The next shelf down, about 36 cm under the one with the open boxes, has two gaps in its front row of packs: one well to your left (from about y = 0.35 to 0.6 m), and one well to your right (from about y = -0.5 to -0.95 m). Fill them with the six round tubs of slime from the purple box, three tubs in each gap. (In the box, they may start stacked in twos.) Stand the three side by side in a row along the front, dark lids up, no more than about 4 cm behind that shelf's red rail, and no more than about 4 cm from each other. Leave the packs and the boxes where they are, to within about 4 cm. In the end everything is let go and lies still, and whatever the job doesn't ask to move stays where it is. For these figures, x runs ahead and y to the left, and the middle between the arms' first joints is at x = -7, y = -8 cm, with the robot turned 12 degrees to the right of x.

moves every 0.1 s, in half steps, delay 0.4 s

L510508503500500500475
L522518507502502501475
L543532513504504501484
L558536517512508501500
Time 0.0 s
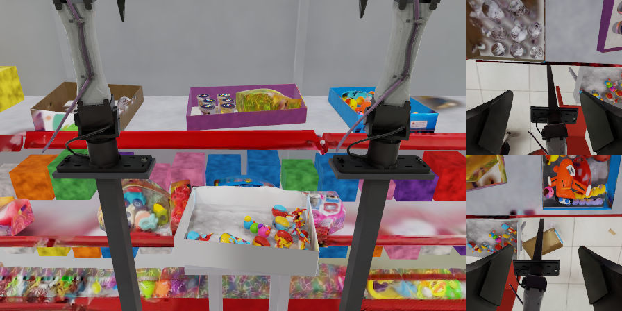C526 R589521488502588548600497501087 L412523493500588547600498503087

L564530522522510502500
L563522530528512499500
L561522536532512498500
L563524540532512498500
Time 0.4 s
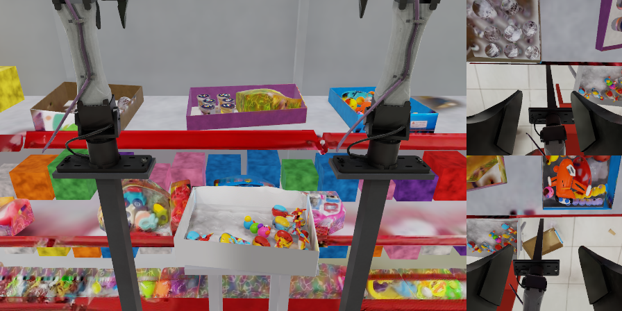C526 R589521488502588548600497501087 L416529495503590544600497500063

L564528538531514496500
L566526539531514496500
L563526540532516495500
L564526538532516495500
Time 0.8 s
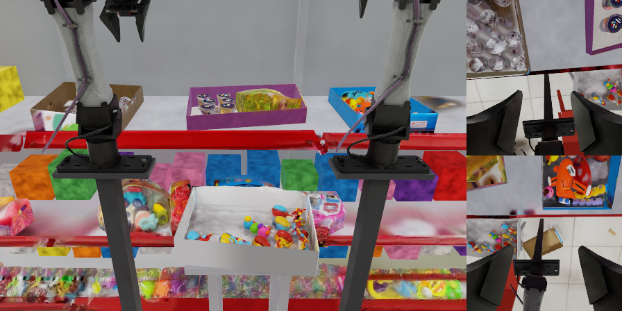C526 R589521488502588548600497501087 L427538497507587549599497490063

L566526536532516492500
L568524536532516492500
L568522536533516490500
L571520536533516490500
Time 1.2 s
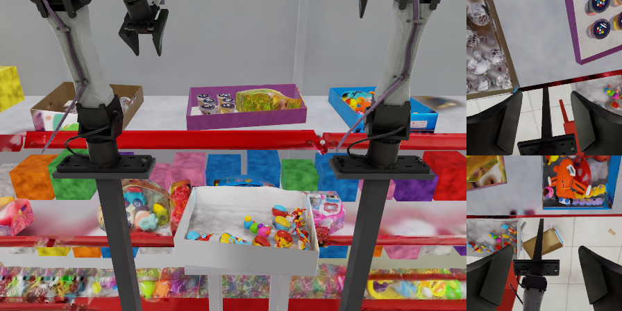C526 R589521488502588548600497501087 L438547500514583554598497479063

L572518534534516489500
L575516534534516486500
L571514533534516486500
L554502532528510487500
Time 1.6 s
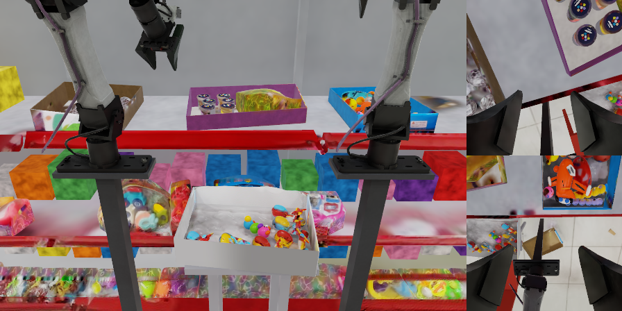C526 R589521488502588548600497501087 L449558502522578558595497468063

L548498530524508489500
L543500529520506490500
L544510522515506491500
L536512518511504493500
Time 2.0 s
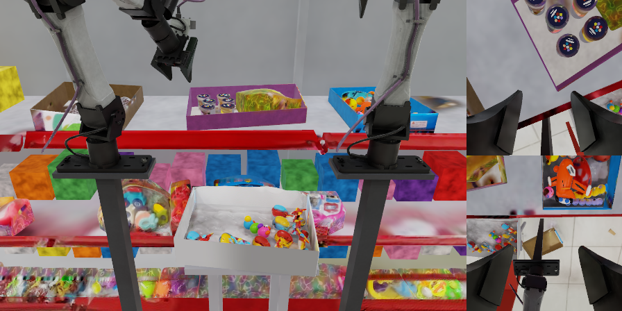C526 R589521488502588548600497501087 L459565503531571563591498459063

L530506516511502493500
L526502515511500493500
L523504513509500495500
L521504512508500496500
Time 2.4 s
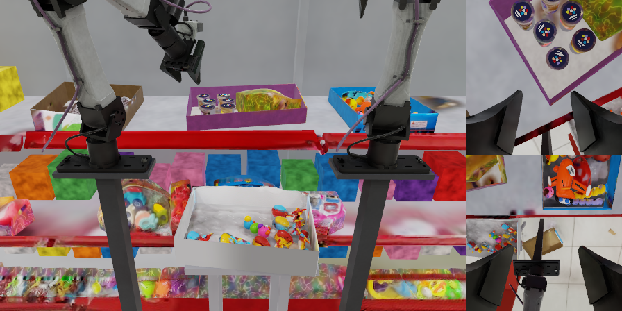C526 R589521488502588548600497501087 L465567506536566566589498454063

L520506510508500496500
L520506510508500496500
L514502508505500497500
L510498510
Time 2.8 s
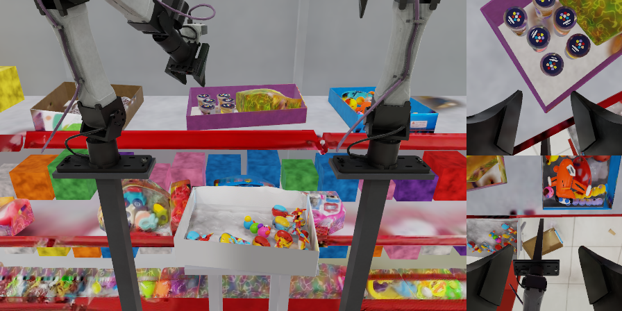C526 R589521488502588548600497501087 L468569506538564567588497453063

L507496508
L507494508
L507494508
L505494507
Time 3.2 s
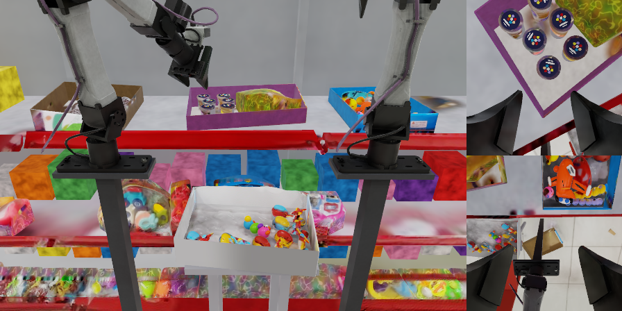C526 R589521488502588548600497501087 L470570507539563568588498452063

L505496507
L505496504
hold
hold
hold
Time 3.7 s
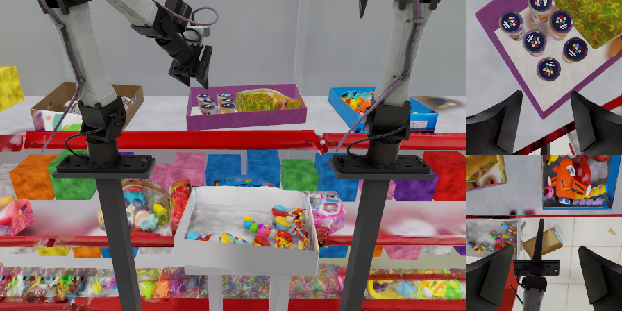C526 R589521488502588548600497501087 L470570507539562568588498452063

hold
hold
L505522507
L510544513
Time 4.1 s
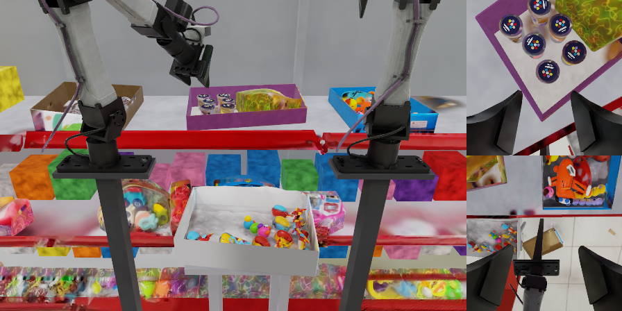C526 R589521488502588548600497501087 L471570508539561569588497452063

L514564518
L514568521
L519558528
L519546530508498496500
L516528525508500496500
L513522523508500496500
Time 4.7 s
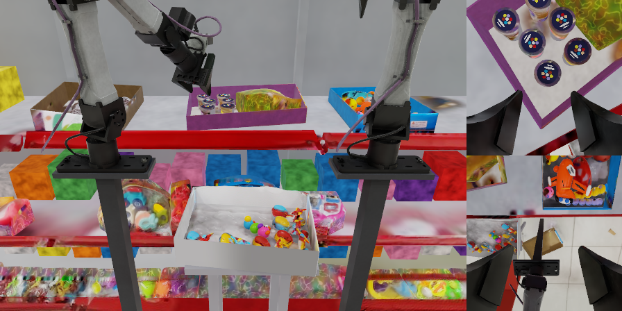C526 R589521488502588548600497501087 L472578509539563567588497452063

L511518521505500497500
L511524519
L508524516
L507512513
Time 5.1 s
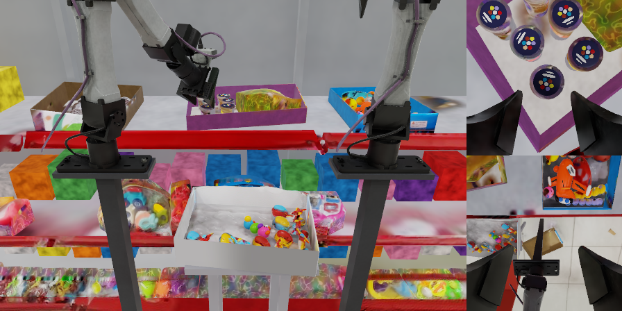C526 R589521488502588548600497501087 L474586512538563567588498452063

L507506513
L507504513
L507510513
L507512513
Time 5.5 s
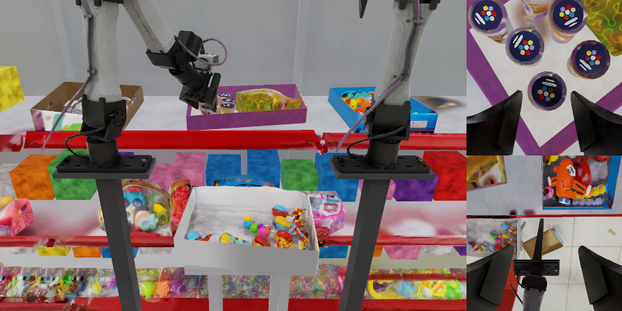C526 R589521488502588548600497501087 L475591515538563568588498452063

L506512512
L503510510
L499508507
L496506505
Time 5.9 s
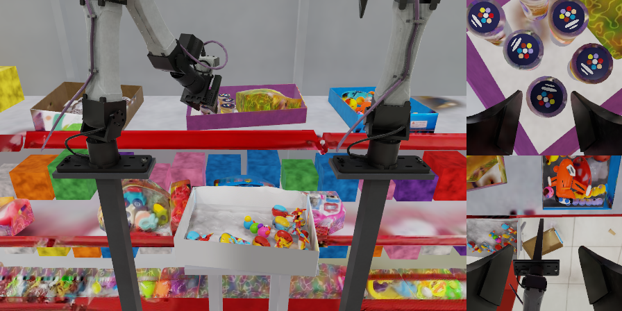C526 R589521488502588548600497501087 L476593516539561569588498452063

L495506503
L496506502
L498506503
L498506503
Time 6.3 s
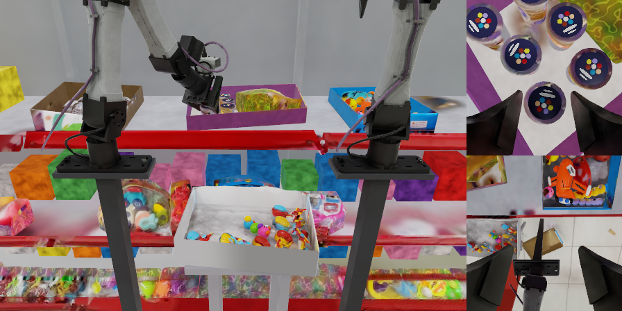C526 R589521488502588548600497501087 L477593517540560570588497452062

L497506500
L497504498
L497504498
L497504498
L497502498
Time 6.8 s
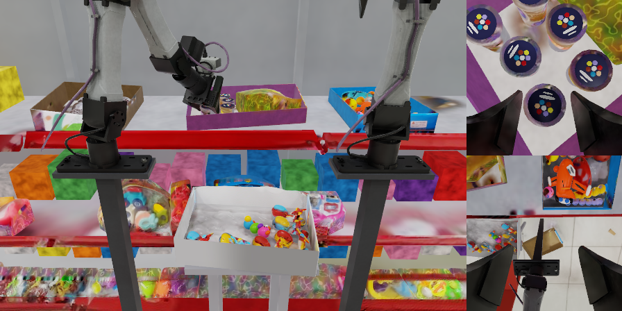C526 R589521488502588548600497501087 L478594517540560569588497452062

L497502498
L497502498
L498502496
L497502498
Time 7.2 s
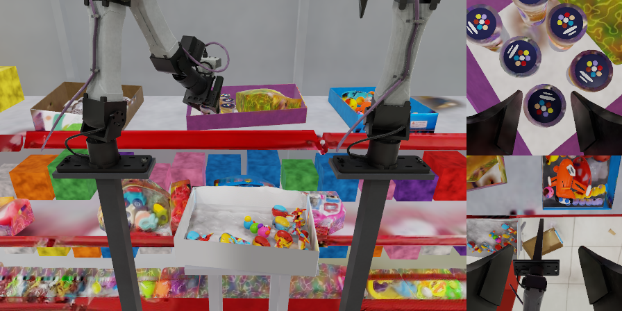C526 R589521488502588548600497501087 L478594518540560569588497452062

L497502498
L498502496
L497502498
L498502496
L497502498
L497502498
hold
L497502498
L497502498
L497502498500500500472
L497502498500498500472
L502498501503500500482
L504496501503500500489
L504496501503500500489
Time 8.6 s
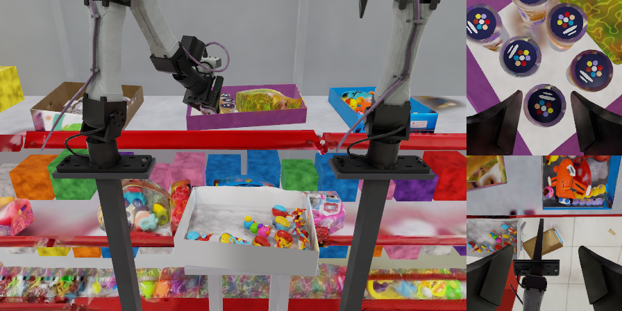C526 R589521488502588548600497501087 L477594517539561569588497452057

L504496501503500500489
R500500500500500500475 L504480501
R500500500500500500476 L503464502
R500500500500500500485 L502436501
L502408504
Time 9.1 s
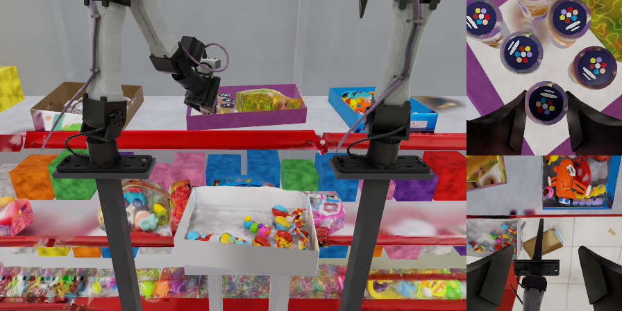C526 R589521488502588548600497501087 L477594517539562568588497452046

L509382515508500496490
L514362524513500493490
L510362520512500494490
L503372512509500495490
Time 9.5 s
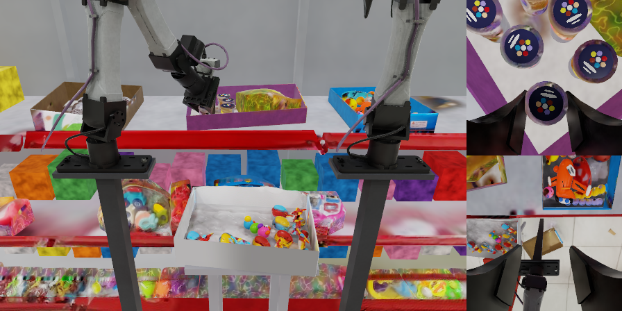C526 R589521488502588548600497501063 L476594515538564567588497452046

L478390498508502496490
L456406488508504496490
L436420480508504496490
L434430474508508496490
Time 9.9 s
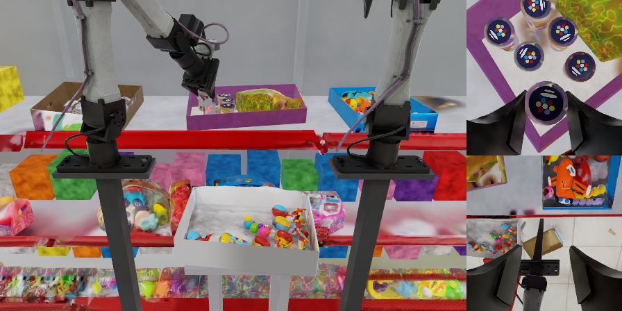C526 R589521488502588548600497501063 L476579516538564567588498452046

L436448462505512497490
L438460456504514498490
L438464456504514498490
L441464456507516498490
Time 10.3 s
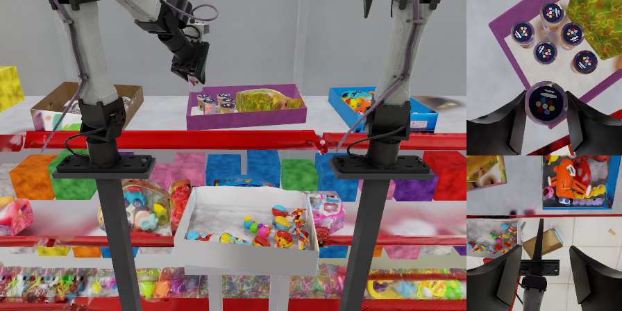C526 R589521488502588548600497501063 L467568514536563569590498456046

L443464455507516498490
L443466453507516498490
L446466452507516498490
L446470449507514498490
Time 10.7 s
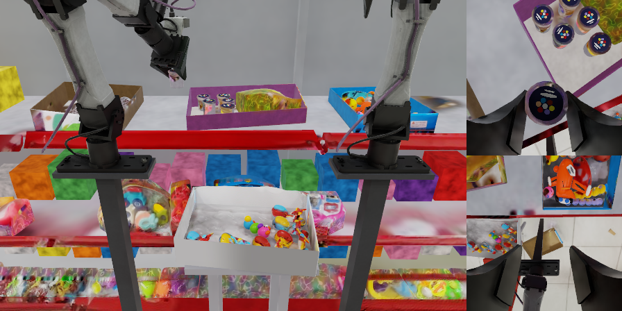C526 R589521488502588548600497501063 L454564508535563569590497457046

L448474446507514498490
L451476443507514498490
L453478443507514498490
L455482444507514498490
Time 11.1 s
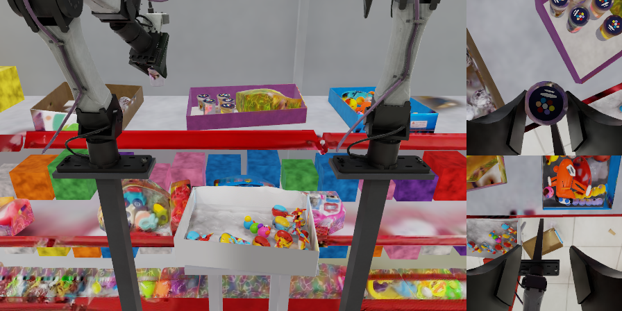C526 R589521488502588548600497501063 L440561501534563569591497458046

R492504501 L456486443507512498490
R485508503 L456490443507512498490
R471516508 L459494442508512499490
R459518511504502501500 L461496443508512499490
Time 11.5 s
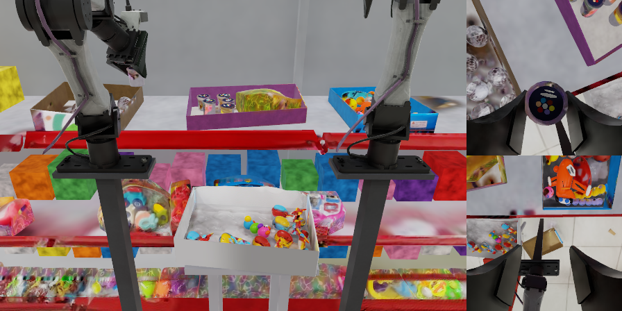C526 R589521488502588548600497501063 L428559493532563571592497461046

R450518514510504500500 L462502447508512499490
R449514516514506498500 L463506450510514497490
R447508519518508499500 L463512456511514499490
R449508523520510498500 L463518463511514496490
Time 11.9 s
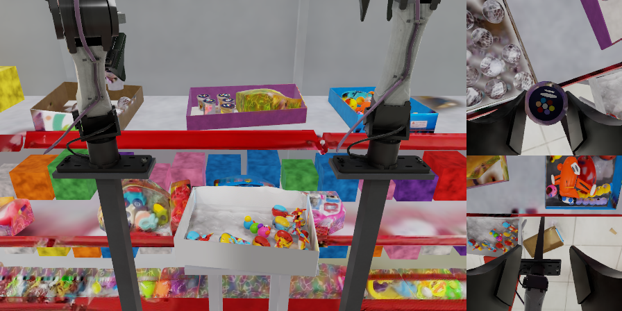C526 R586524489501589545600498503063 L415560485528564572594497467046

R450510524521512499500 L464524472512514497490
R451510527521512499500 L463528476514514498490
R452510528523512500500 L462534483516512500490
R451508530524512501500 L463538486514512498490
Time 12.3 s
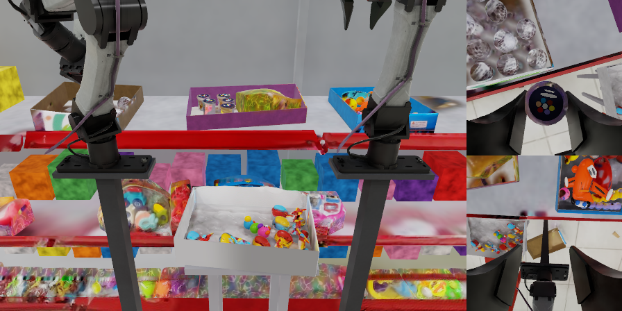C526 R577529490500588547600497505063 L403563475523565572596497472046

R451508527524512501500 L462542490516510500490
R451508527524512501500 L459542493516508502490
R449506529524512501500 L457546497518506504490
R449508529524512501500 L453548501518506506490
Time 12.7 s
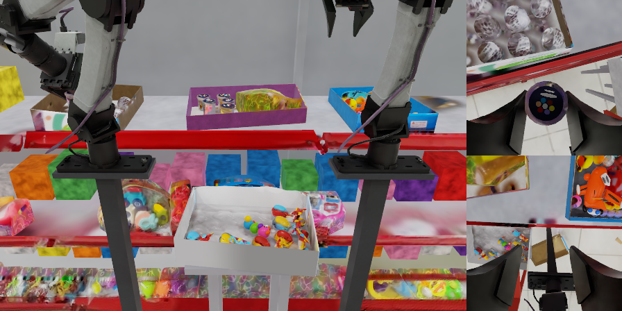C526 R567534492501586551600496505063 L393571469523566572596496473046

R449508529523512503500 L449552503518504506490
R449510529522514502500 L451554504518504506490
R449512529522514502500 L452556503517504508490
R448516530520512500500 L455558502517502508490
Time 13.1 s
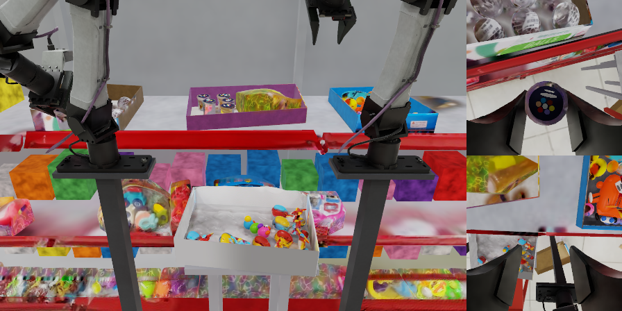C526 R559538494501583555600496504063 L387580465524566571596493474046

R448524530517512501500 L459560501517502508490
R447526532516512500500 L460564499517502508490
R445526531517512501500 L463566499515502507490
R445526531517512501500 L464566497515502507490
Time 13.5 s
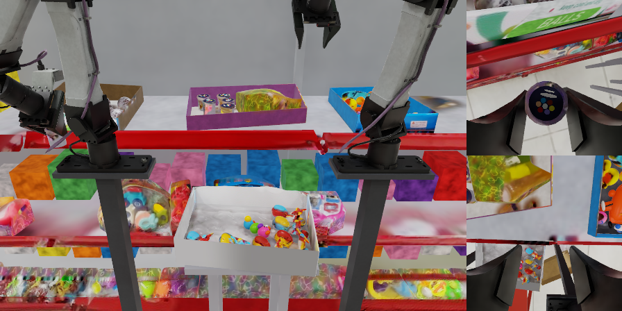C526 R548541496501578562600496503063 L379593462524566571596493475046

R445526528517512501500 L464566497515500507490
R445524528517512501500 L461568497514500508490
R445526528517512501500 L456568501515500510490
R445526528517512501500 L452568503514502511490
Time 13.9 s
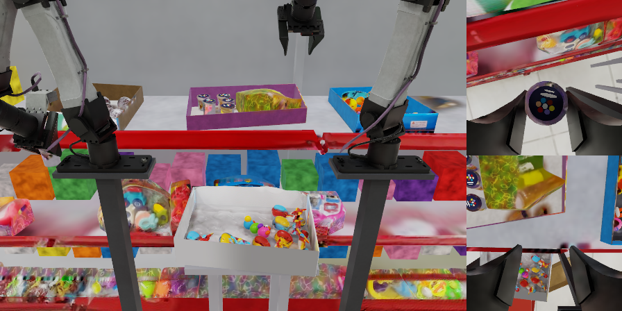C526 R540546498502576565600495502063 L374604459523565572597493475046

R446526526517512501500 L452570503514500511490
R445526525517512501500 L456570504513500510490
R445526525517512501500 L461572507513500510490
R445526525518512499500 L464574510512500507490
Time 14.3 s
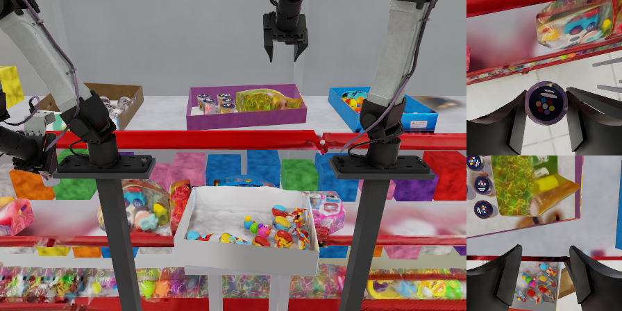C526 R530551501503572569600495500063 L372620456523564573597492477046

R443524527520512500500 L465576516512500507490
R442518525522512502500 L465576521511498506490
R439514529522510505500 L465574531511498506490
R436512529522510505500 L468572541510498503490
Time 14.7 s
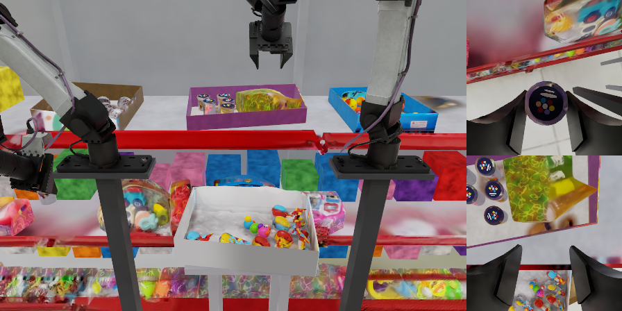C526 R522556502504569572600495499063 L367631455522564573597493477046

R435506530523510506500 L468570546512498501490
R432504531525510504500 L473568557511498499490
R434506529525510504500 L476566563512496497490
R439506529523510506500 L480558564512496497490
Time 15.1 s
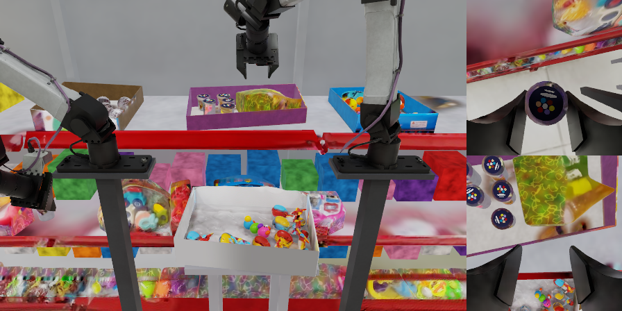C526 R512564503507565576600492497063 L362647455519565574597497477046

R456500524519510505500 L486538553514496496490
R464496523518510504500 L493530548514496496490
R465494521516508505500 L494524543514496496490
R467496520515508504500 L498526544512496494490
